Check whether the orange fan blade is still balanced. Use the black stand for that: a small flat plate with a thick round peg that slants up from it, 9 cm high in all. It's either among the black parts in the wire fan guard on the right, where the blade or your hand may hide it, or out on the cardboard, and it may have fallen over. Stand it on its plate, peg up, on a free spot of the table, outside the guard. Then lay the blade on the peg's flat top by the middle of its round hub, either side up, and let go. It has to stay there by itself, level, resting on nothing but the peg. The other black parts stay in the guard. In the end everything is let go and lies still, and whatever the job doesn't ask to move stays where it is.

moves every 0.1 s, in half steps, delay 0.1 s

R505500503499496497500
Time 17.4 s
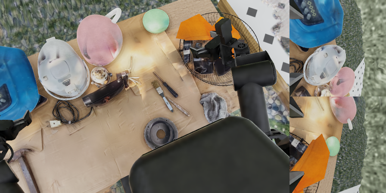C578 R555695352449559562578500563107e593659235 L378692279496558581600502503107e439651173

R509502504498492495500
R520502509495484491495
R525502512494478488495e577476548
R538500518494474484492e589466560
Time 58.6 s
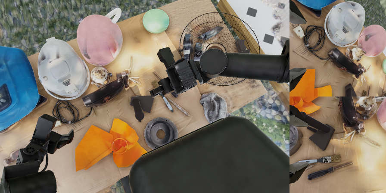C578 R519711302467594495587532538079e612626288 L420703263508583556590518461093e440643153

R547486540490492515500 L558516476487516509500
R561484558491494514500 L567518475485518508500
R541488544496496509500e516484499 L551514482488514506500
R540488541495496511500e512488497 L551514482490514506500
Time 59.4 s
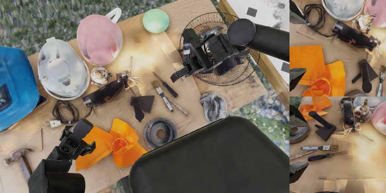C578 R538707316451585479573553542079e619618289 L441710254507592539578519441093e434641155

R533486533492494512500 L559514479487516509500
R543486540492496512500 L573516477485520508500
R525490527497498507500 L547508489491514505500
R515494516498498504500 L545508488491512505500
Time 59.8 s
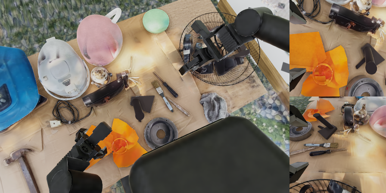C578 R544705322446579473568560542079e618616291 L452713250506595529571517431093e432642160

R513496510497496505500 L555512482487516509500
R515496514497498505500 L569514480486518507500
R508496511 L545510490493514506500
R502498505 L537508493493512506500
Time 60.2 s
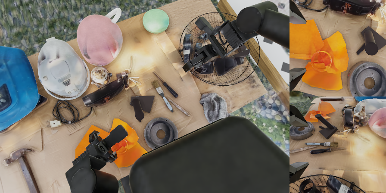C578 R547704323444577471565563542079e618615291 L462715246503598521563515424093e431645167

L534508489491510505500e518520522
L536508495494510504500e524522514
L532512489495506502500
L525508490495504502500
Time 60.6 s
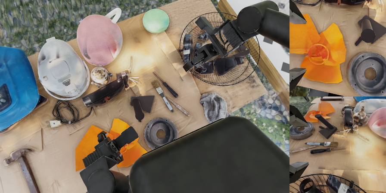C578 R547704324443577471565563542079e617615292 L469717243500599515558512419093e434648171

L515504496496504503500
L513502500e521512497
L514502498497504501500e528514489
L519508489496504500500
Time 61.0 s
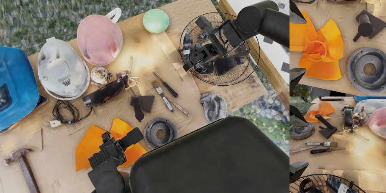C578 R547704324443577471565563542079e617615292 L471717243499599514555512417093e436649172

L515508492495504502500
L512506493
L506502501e521508488
L502500501e519506483
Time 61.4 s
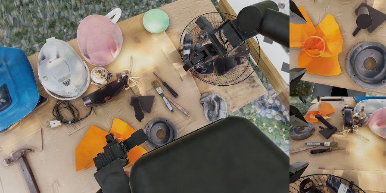C578 R547704324443577471565563542079e617615292 L473718243498599513553512416093e438651172

L503504495
hold
hold
hold
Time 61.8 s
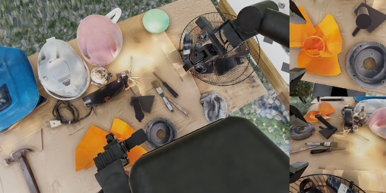C578 R547704324443577471565563542079e617615292 L473718242499599512554511416093e440651170

hold
L497514501
L496530503
L495544502498498499500
L496548503496496498500e533512487
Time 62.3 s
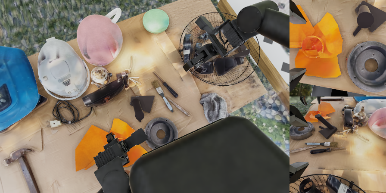C578 R547704324443577471565563542079e617615292 L473723243499599512554510416093e442652169

L496542503e534512489
L498526499
L498520499
L499522502
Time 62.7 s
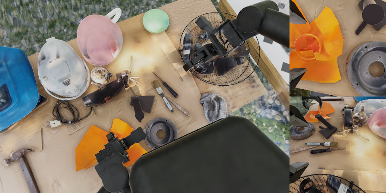C578 R547704324443577471565563542079e617615292 L472730244499599511555509417093e446653168

L500522500
L500518500
L500514500
L500514500
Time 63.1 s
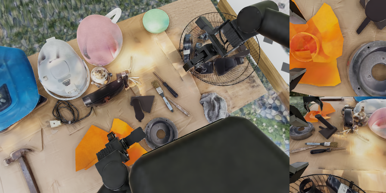C578 R547704324443577471565563542079e617615292 L472734244499599511555509417093e448654168

L500514500
L500514500
L500508500
hold
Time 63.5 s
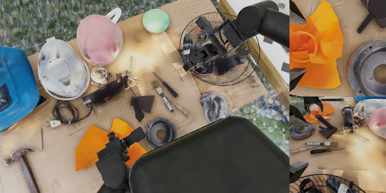C578 R547704324443577471565563542079e617615292 L472736244499599510555509417093e448654168

L500502500500500500460
L500502500500500500460
L500500500500500500460
L500500500500500500460
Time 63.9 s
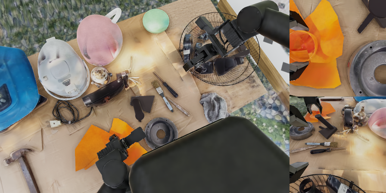C578 R547704324443577471565563542079e617615292 L472736244499599510555509417068e448654168

L500500500500500500460
L500500500500500500460
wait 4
L502488501
L502474501
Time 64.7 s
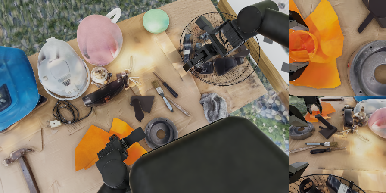C578 R547704324443577471565563542079e617615292 L472735244499599510555509417069e448654169

L506450510500506500490
L509434518499512502490
L519418535499520502490
L527410546499526502490
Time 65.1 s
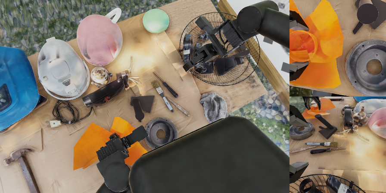C578 R547704324443577471565563542079e617615292 L475723245500600507549506413069e444654174

L531416561501530503490
L535428566499534502490e489504574
L539448567499536502490
L539464567499534502490
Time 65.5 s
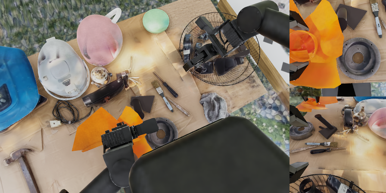C578 R547704324443577471565563542079e617615292 L482709256500600505527505404069e441654187

L525480545500522500490
L526486548500524500490
L532492549496530503490e497490567
L524490542499522502490e493488561
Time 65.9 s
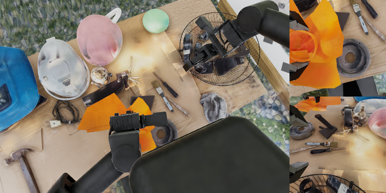C578 R547704324443577471565563542079e617615292 L489707265501600502507502400069e442654197

L517494539501518503490
L517502535499518502490
L519504531499518502490
L509502522502512501490
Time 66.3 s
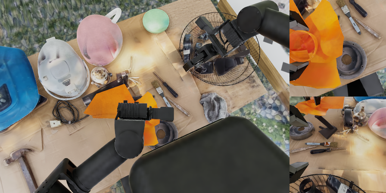C578 R547704324443577471565563542079e617615292 L493707271501600500494500400069e442653206

L508504515500508500490e490486531
L507508512499506502490e489484532
L501508516501506503490
L505508513500506500490
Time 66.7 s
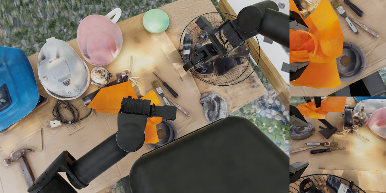C578 R547704324443577471565563542079e617615292 L495709273501600500489500401069e441651211

L503504508
L501506507e491490518
L500510504e489488519
L493508506
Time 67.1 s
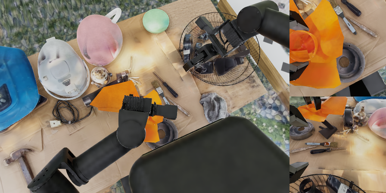C578 R547704324443577471565563542079e617615292 L496711274502600500488500401069e441650213

L494504504
L497502501
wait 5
L495504502501500503490
L491508500
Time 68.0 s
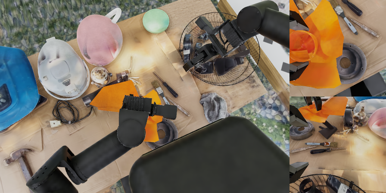C578 R547704324443577471565563542079e617615292 L495712275500600500488500401069e440650214

L494512499
L498516499
L501512498e493494510
L502512496e492492512
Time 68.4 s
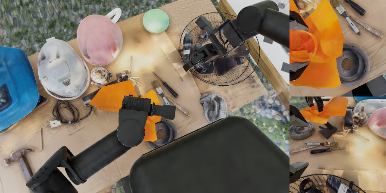C578 R547704324443577471565563542079e617615292 L495714274500600500488500401069e440650214

L499510502
L497508501
L498510499
L500500500
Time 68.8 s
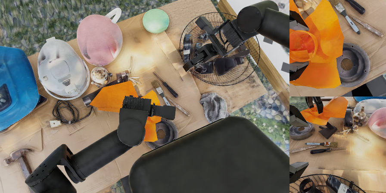C578 R547704324443577471565563542079e617615292 L495715275500600500488500401069e440649215

hold
L501500498
hold
L500500500500500500523
L500500500500500500523
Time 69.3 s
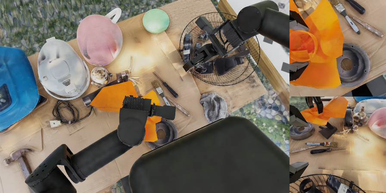C578 R547704324443577471565563542079e617615292 L495715275500600500488500401070e440649215

L500500500500500500520
L500500500500500500506
hold
hold
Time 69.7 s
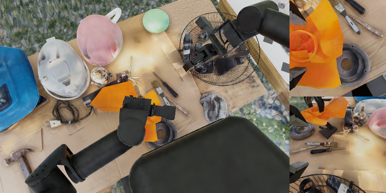C578 R547704324443577471565563542079e617615292 L495715275500600500488500401090e439649215

hold
L498488499
L496478498
L487458498
L478442496
L462428495e446460512
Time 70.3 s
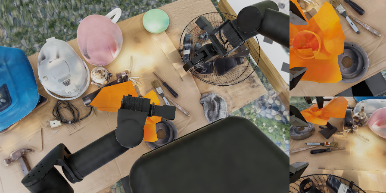C578 R547704324443577471565563542079e617615292 L493708274500600500487500401090e435646216

L450418494e435448511
L445426494
L451440492
L463460494
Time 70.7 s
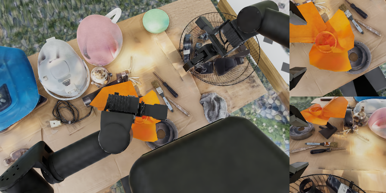C578 R547704324443577471565563542079e617615292 L483694272500600500488500401090e426638217

L472472498e464460510
L486486498e476468513
L489490504
hold
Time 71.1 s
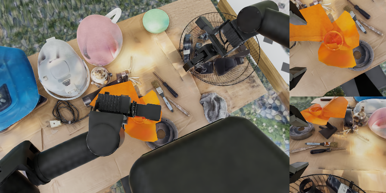C578 R547704324443577471565563542079e617615292 L480690271500600500488500401090e421634217

hold
hold
hold
hold
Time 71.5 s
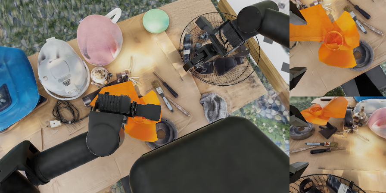C578 R547704324443577471565563542079e617615292 L480690271500600500488500401090e421634217

hold
hold
hold
hold
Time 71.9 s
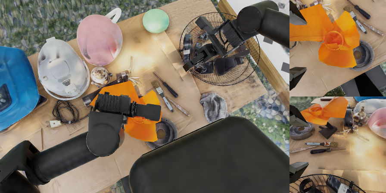C578 R547704324443577471565563542079e617615292 L480690271500600500488500401090e421633217

hold
hold
hold
hold
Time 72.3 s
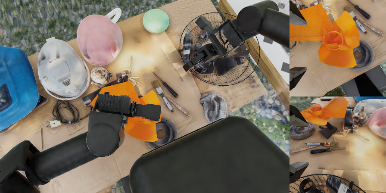C578 R547704324443577471565563542079e617615292 L480690271500600500488500401090e421633217

done
